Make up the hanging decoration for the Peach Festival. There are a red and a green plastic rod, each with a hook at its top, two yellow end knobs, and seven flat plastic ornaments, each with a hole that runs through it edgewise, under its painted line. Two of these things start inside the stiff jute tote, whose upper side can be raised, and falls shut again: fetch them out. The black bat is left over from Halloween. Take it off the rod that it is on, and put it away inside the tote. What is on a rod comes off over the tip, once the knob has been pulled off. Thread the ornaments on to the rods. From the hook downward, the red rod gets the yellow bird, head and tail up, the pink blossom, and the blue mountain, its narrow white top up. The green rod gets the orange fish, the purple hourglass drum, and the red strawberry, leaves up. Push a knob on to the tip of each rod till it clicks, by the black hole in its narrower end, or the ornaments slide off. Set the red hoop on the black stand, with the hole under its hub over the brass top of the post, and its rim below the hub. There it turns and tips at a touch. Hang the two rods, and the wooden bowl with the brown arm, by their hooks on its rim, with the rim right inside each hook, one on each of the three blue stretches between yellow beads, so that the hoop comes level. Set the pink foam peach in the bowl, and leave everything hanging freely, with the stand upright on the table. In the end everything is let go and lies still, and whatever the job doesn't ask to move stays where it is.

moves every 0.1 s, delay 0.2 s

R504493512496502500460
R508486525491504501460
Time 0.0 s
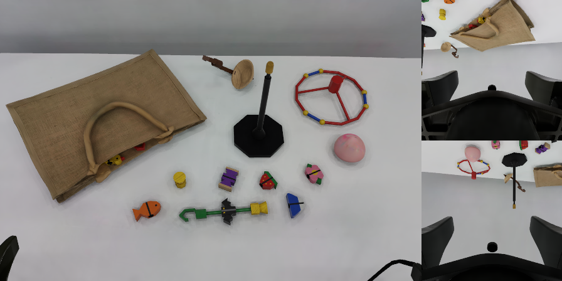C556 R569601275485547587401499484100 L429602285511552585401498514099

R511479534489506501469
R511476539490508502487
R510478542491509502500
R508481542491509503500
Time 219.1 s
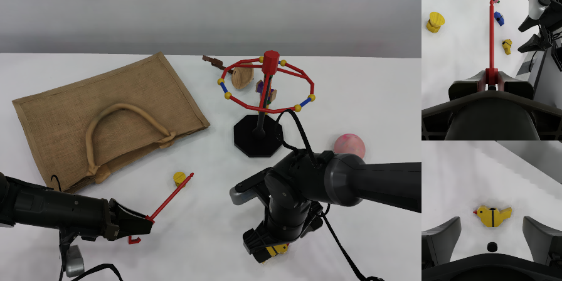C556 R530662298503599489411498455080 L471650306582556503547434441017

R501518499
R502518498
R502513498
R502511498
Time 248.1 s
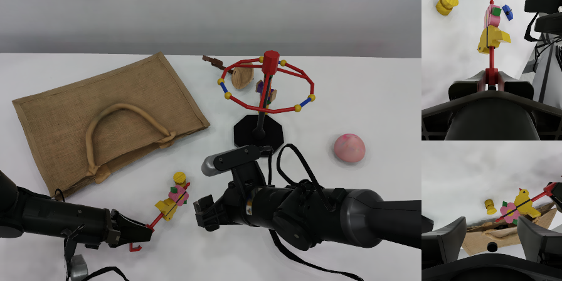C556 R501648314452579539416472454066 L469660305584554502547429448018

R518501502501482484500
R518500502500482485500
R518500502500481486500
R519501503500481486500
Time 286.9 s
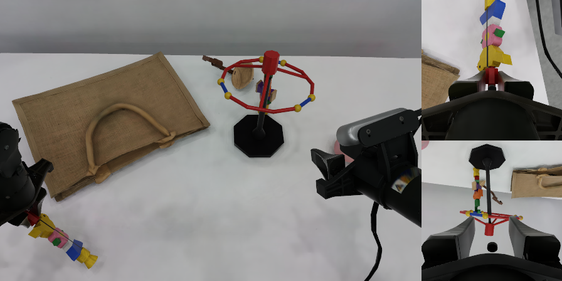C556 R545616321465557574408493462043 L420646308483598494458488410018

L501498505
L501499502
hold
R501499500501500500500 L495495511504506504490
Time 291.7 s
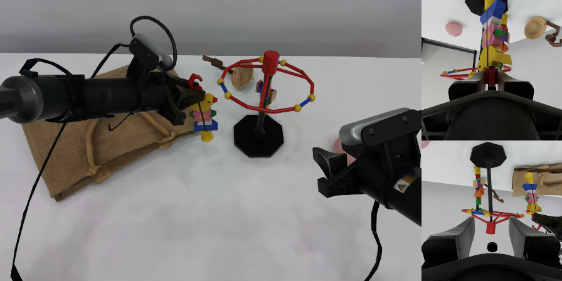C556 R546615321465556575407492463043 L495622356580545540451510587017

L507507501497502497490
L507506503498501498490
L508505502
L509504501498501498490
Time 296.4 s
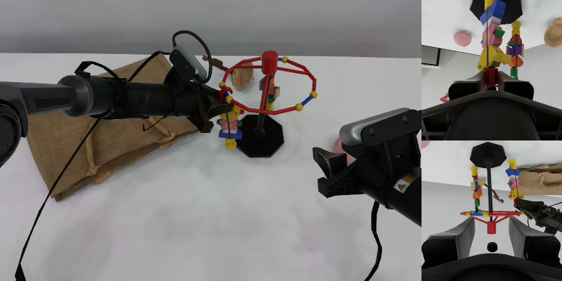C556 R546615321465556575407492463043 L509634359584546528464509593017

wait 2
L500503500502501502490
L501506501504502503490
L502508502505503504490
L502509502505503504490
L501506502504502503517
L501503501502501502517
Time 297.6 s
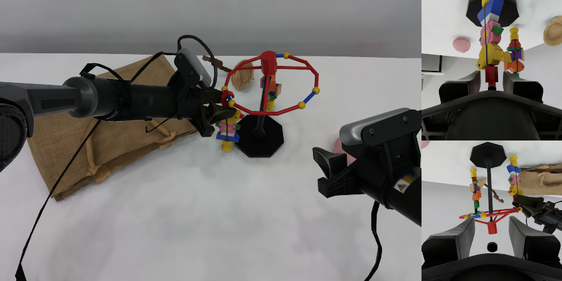C556 R546615321465556575407492463043 L509636359583548529466502594033

L500501501
L491497498
L483492495
L477489492
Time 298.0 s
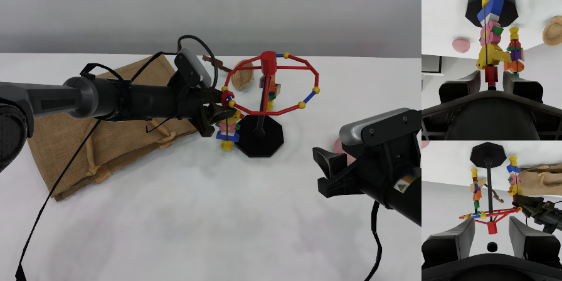C556 R546615321465556575407492463043 L509636359583548529466501594033

L475485490
L476483494500500497521
L478484498499499496521
L478485511497495493510
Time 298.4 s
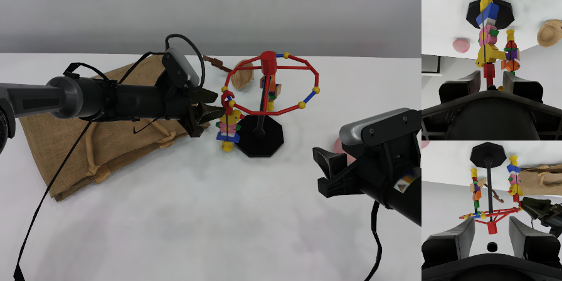C556 R546615321465556575407492463043 L503634358582548530465502594038

L476486523496492491500
L479488524496492491500
L483495530494491490500
L484503535493490490500
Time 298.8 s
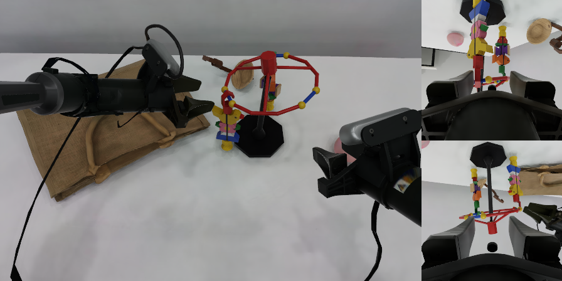C556 R546615321465556575407492463043 L497630362583544534460506591053

L487507535492490490500
L489511536492490489500
L492514537491491488500
L494515536492492488500
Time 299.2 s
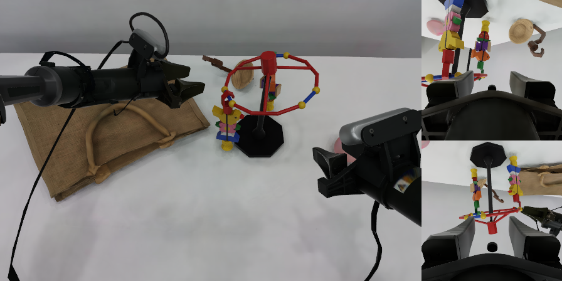C556 R546615321465556575407492463043 L493632374582540541450516585053

L496517535492492488500
L497515532493493488500
L497513528493494488500
L497509521495495490500
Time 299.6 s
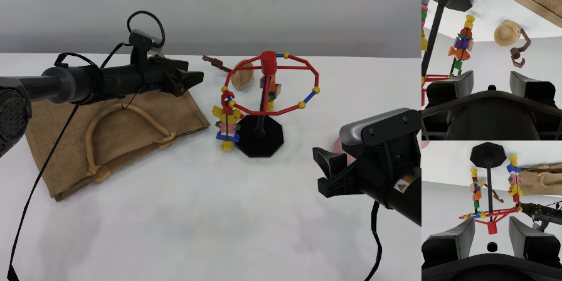C556 R546615321465556575407492463043 L492638384582535545445527579053

L496506517496496490500
L496503515497496491500
L496502514498497492500
L496501512498498493500
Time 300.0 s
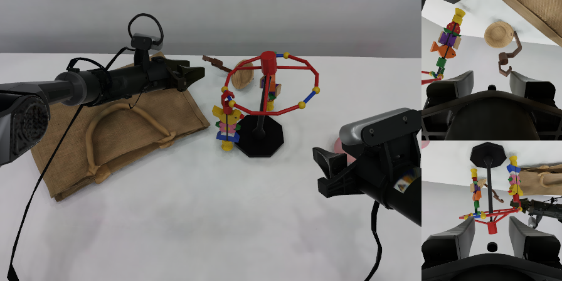C556 R546615321465556575407492463043 L492644393582530549443539572053

L496500510498498493500
L495499509498498494500
L495499508499498494500
L495499509499498494500
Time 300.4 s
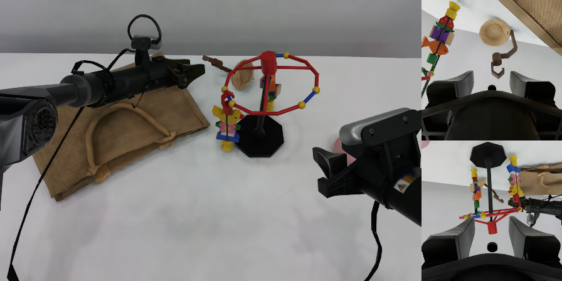C556 R546615321465556575407492463043 L492646396582527550443544570053

L496498507499499495500
L496497504499499496500
L496496502
L497496501
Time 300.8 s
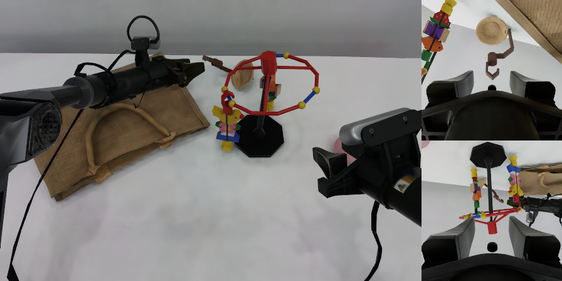C556 R546615321465556575407492463043 L492647399582524552443547568053

L497496501
L497496500
L497496501
L498497501
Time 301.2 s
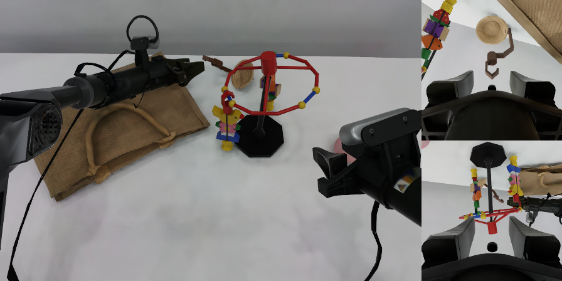C556 R546615321465556575407492463044 L492646399582524552444548567053

hold
hold
hold
hold
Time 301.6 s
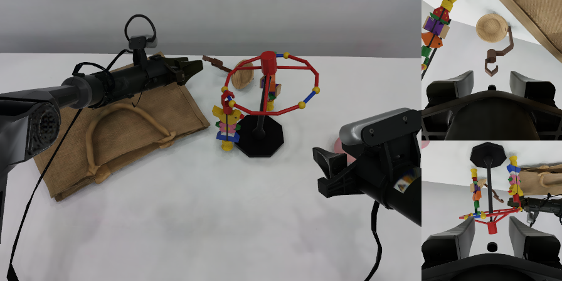C556 R546615321465556575407492463044 L491646399582523552444549567053

L508501504
L514503508
L518505509
L518507506
L515508505
L513508505
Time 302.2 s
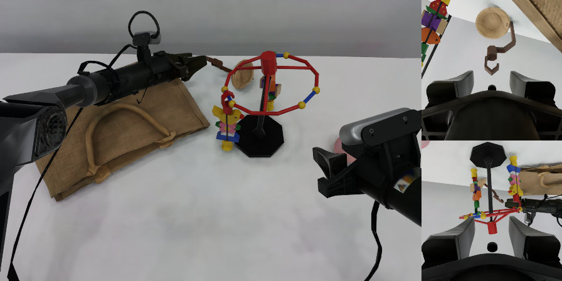C556 R546615321465556575407492463044 L494645402583520552445549568053

L511508505
L511509504
L511509503499501503500
L511508503499501503500
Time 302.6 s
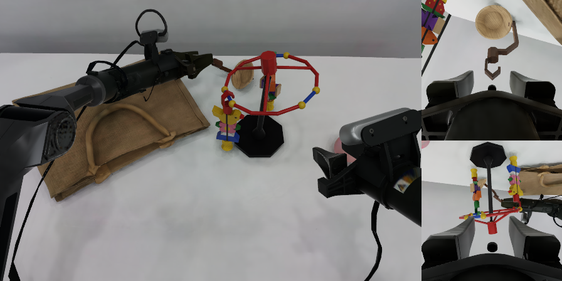C556 R546615321465556575407492463044 L498646404583520552445549567053

L510508502
L507507500
L505506499
L504506499
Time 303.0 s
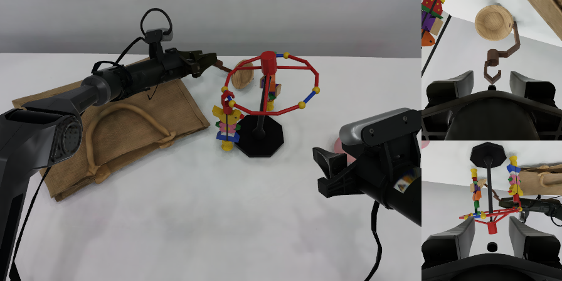C556 R546615321465556575407492463044 L500646405583521552446550568053

L504506499
L504506499
L503505499
L502503499
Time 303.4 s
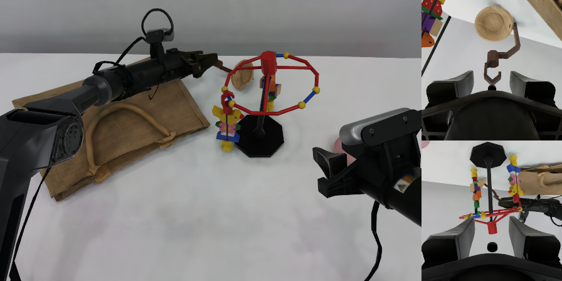C556 R546615321465556575407492463044 L500647405583521552445550567053

hold
hold
L500500500500500500460
L500500500500500500460
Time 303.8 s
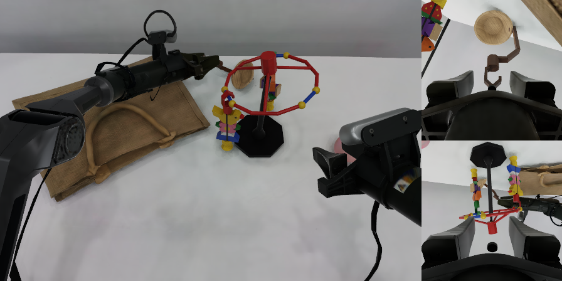C556 R546615321465556575407492463044 L501648405583523551445549567053

L500500500500500500461
L500500500500500500477
L500500500500500500477
L500500500500500500477
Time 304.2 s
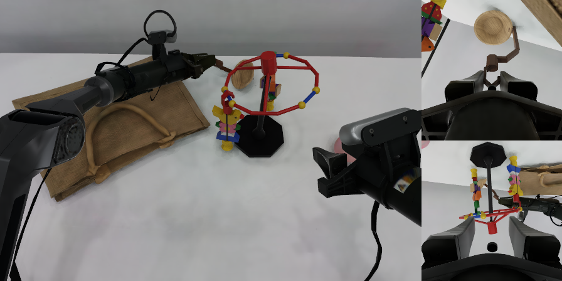C556 R546615321465556575407492463044 L501648405583523552444549567024

R500493500499495494500 L499486499
R500486499498490487500 L497471498
R498485503498488484500 L487464493501501502490
R496488506499488484500 L477460489503502502490
R496493507499490486500 L471463489504502503490
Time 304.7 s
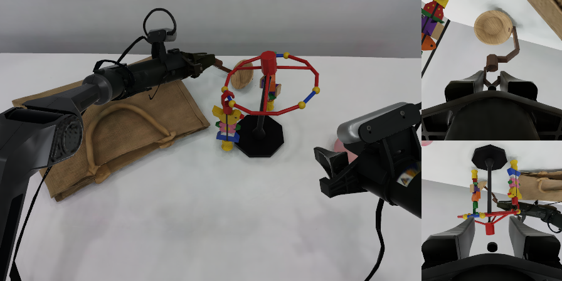C556 R546613321465560572409499458044 L501646404582525551444549567024

R500502508498493484500 L468467485504503503490
R504507509498496483500 L466469481503503503490
R505509509498498483500 L467470478503503503490
R504511508498500483500 L470470475504504503490
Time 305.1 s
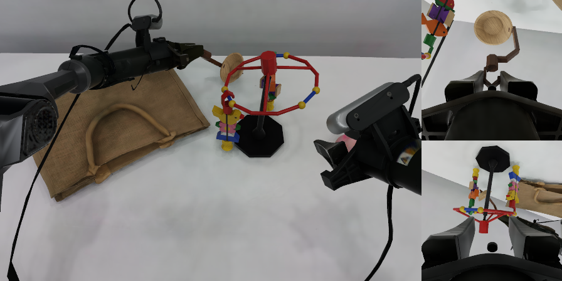C556 R545610323467564569414510450044 L494637401582527550444546569024

R504512507499501483500 L473470472504504503490
R504512506500502483500 L474471471504504502490
R501515502500501483500 L475472469503504502490
R497518497500500483500 L475474466503504502490
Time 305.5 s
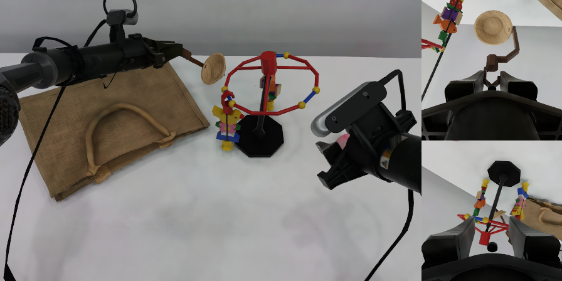C556 R548614326481572567419527448044 L483628393582530548443542571024

R495520495499500483500 L477475466503504502490
R495525488499500482500 L479477463503503502490
R498529481498500481500 L480479461502503502490
R500530478498501482500 L482481461502503502490
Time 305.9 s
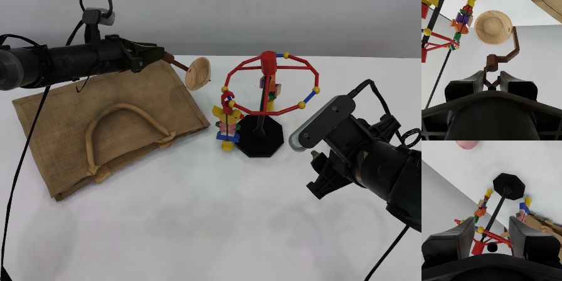C556 R546618325491574567425539447044 L475622384583532546444539573024

R502520486498501487500 L485484459502503502490
R503510494499502493500 L487487457501502502490
R504504499500502496500 L489489457
R503502500501501497500 L493493456500501501490
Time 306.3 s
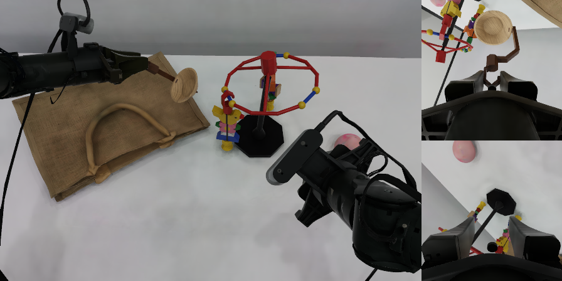C556 R544626319502576565434550444044 L469617373583534545444537574024

R503502501 L496497455500500501490
R503502500 L499499456499500502490
R503502500 L504504458498500500490
R502502500 L507507461497499499490
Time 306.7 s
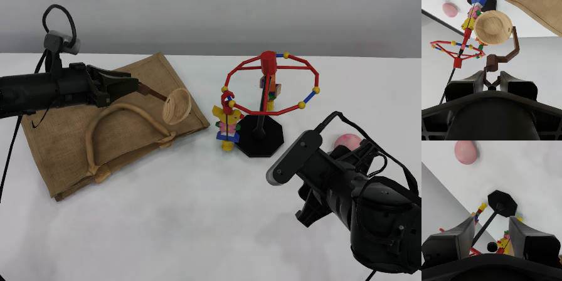C556 R544626319504576565434551445044 L466616356582538543444536574024

L510510462496498498490
L516510465494497497490
L521509466493497495490
L523509469492497495490
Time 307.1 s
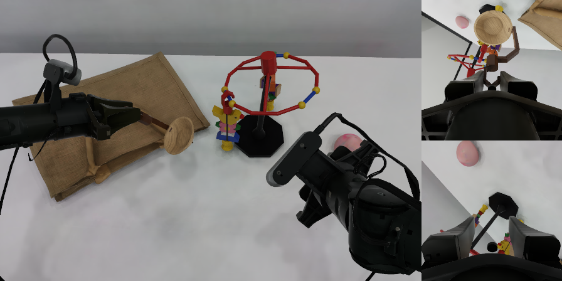C556 R545627319506576565434552445044 L469619342582541541444540572024

L529509476492498494490
L534509484493499493490
L535508489494500493490
L537509495494501493490
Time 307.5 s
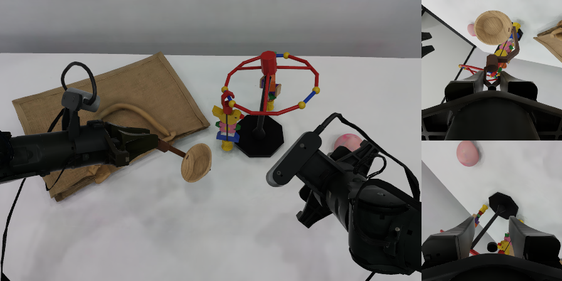C556 R545627319506576565435552445044 L477623332583541538445549567024

L539509500495502493490
L540508504496502493490
L541505508499502493490
L542504509501503493490
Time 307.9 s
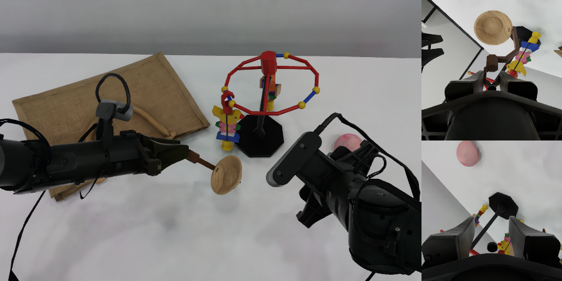C556 R545627319506576565435552445044 L490627329586539533450557565024

L542504509502504493490
L542504507503504493490
L543503506504505493490
L542503505505505493490
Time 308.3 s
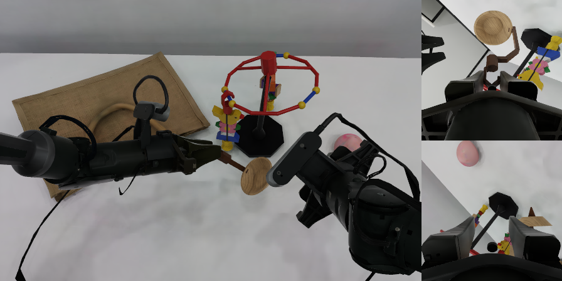C556 R545627319506576565435552445044 L504631331589535529455560566024

L542505504507505494490
L541508502508505494490
L538508501508504495490
L526504501506503495490
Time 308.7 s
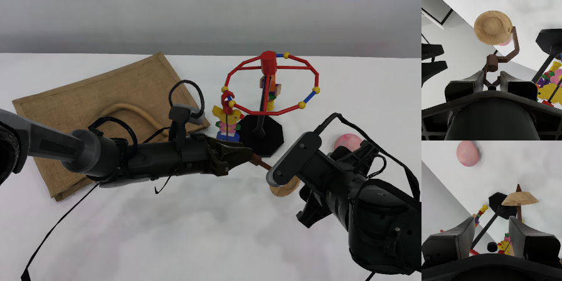C556 R545627319506576565435552445044 L518635331592531524462558572024

L521502501506502496490
L518502501506502496490
L518503501507502497490
L515502500506502497490
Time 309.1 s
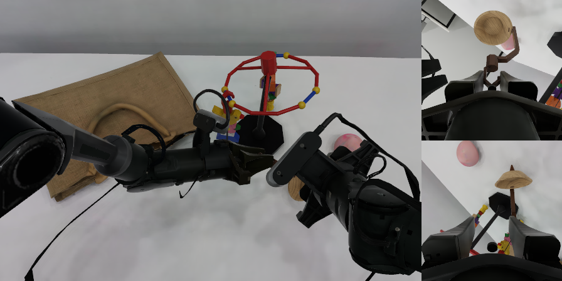C556 R545627319506576565435552445044 L526639331593528522466555576024

L513500500505502496490
L510498501504501496490
L510497501504501496490
L509497501504501496490
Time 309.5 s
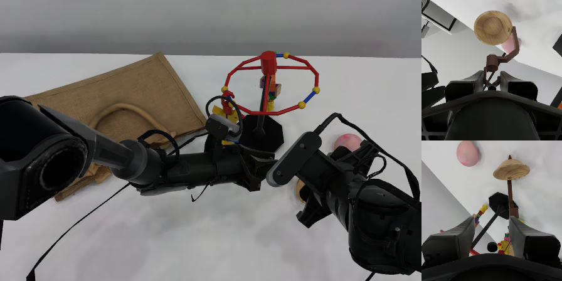C556 R545627319506576565435552445044 L531643330594527520468551580024

L509498501504501497490
L508497501504500497490
L506495501503500497490
L503494501502500496490
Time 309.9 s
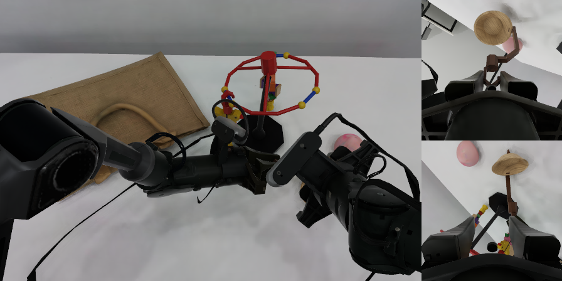C556 R545627319506576565435552445044 L533644330594526520469549582024

L502494502501500496490
L501494502501500497490
L501493502501499497490
L501493502501499497490
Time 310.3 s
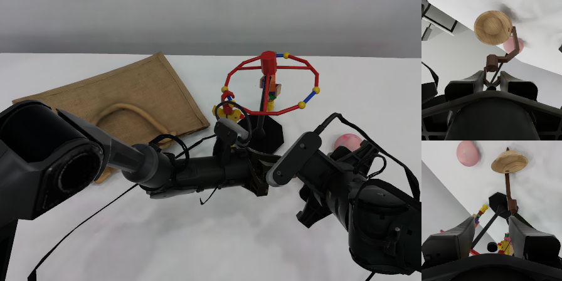C556 R545627319506576565435552445044 L534645329595526520470548582024

L501493502501500497490
L501495501
L500497501
hold
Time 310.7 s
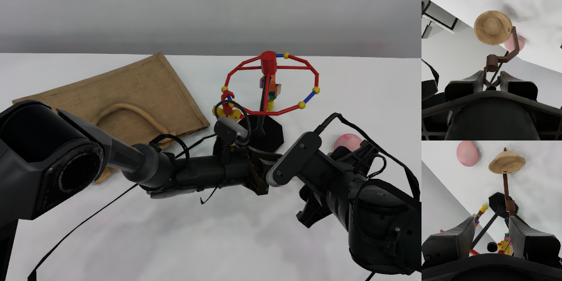C556 R545627319506576565435552445044 L535644330595524520471548583024

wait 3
L499504501
L499507501499499500490
L498510501
L498511501
